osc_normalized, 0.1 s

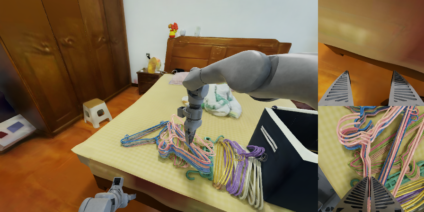R 585 -151 188, -3 -1 -100, 66 -75 -2, 4. L 433 229 -100, 50 -1 -86, -1 -100 0, 119. Base. Camera 42 26 748, 86 0 -50, 1 -100 1

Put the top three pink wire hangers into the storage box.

[0.000, -0.001, -0.002, 0.000, 0.000, 0.000, 1.00, 0.000, 0.000, 0.000, 0.000, 0.000, 0.000, -0.98, 0.000, 0.000, 0.000]
